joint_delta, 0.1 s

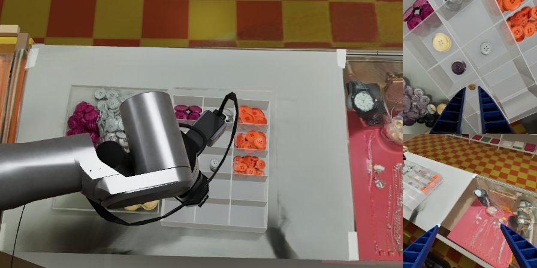R joints 57 -57 -93 -123 50 -76 61, 239 -410 223, 73 32 -61, 39 -92 -1, 102. L joints -116 52 -93 -106 -74 -69 -127, 358 38 38, 11 -9 -99, -63 -78 0, 20. Camera 126 19 888, 35 -2 -93, -6 -100 0

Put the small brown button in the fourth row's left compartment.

L496502505502507492503499
